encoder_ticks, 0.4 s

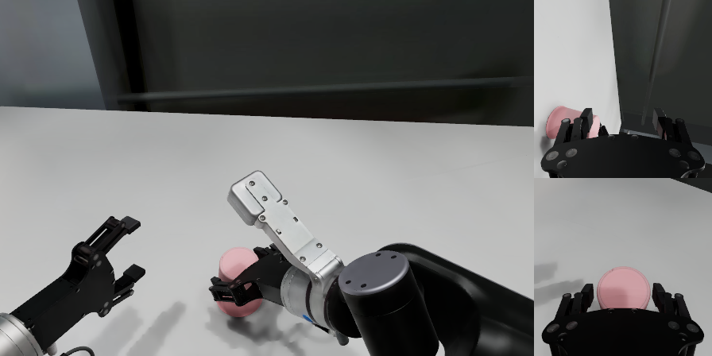R joints 29 30 -60 -112 59 44 -33, 417 36 74, 59 49 -64, 64 -77 0, 65. L joints 31 14 -11 -127 -115 31 23, 390 161 153, 83 -52 -20, 21 -4 98, 66. Camera 100 36 562, 71 -6 -71, -3 -100 5
2375,2385,1370,771,2723,2547,1673,65,2405,2202,1927,600,739,2401,2309,66

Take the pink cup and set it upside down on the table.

2363,2414,1376,731,2720,2527,1673,66,2405,2202,1927,600,739,2401,2309,66
